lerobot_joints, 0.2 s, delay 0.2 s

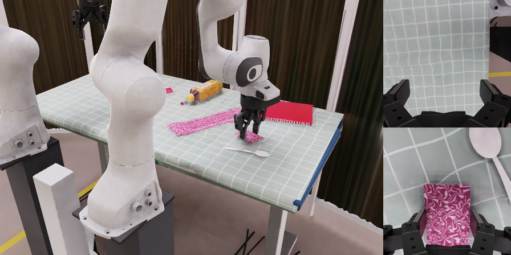R joints -23 16 8 -145 -8 163 54, 453 -355 28, 3 -1 -100, -96 27 -3, 52. L joints 0 -40 0 -154 1 114 45, 330 250 297, 0 2 -100, -100 2 0, 85. Camera -516 -801 623, 71 51 -48, 58 -81 0
{"right_j1.pos": -22.6, "right_j2.pos": 16.1, "right_j3.pos": 8.0, "right_j4.pos": -145.1, "right_j5.pos": -7.9, "right_j6.pos": 162.7, "right_j7.pos": 53.6, "right_grip.pos": 61, "left_j1.pos": -0.3, "left_j2.pos": -40.5, "left_j3.pos": -0.4, "left_j4.pos": -154.1, "left_j5.pos": 0.7, "left_j6.pos": 113.6, "left_j7.pos": 45.3, "left_grip.pos": 100}

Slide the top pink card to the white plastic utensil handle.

{"right_j1.pos": -22.5, "right_j2.pos": 17.8, "right_j3.pos": 7.1, "right_j4.pos": -144.2, "right_j5.pos": -8.7, "right_j6.pos": 163.6, "right_j7.pos": 53.6, "right_grip.pos": 52, "left_j1.pos": -0.3, "left_j2.pos": -40.5, "left_j3.pos": -0.4, "left_j4.pos": -154.1, "left_j5.pos": 0.7, "left_j6.pos": 113.6, "left_j7.pos": 45.3, "left_grip.pos": 100}
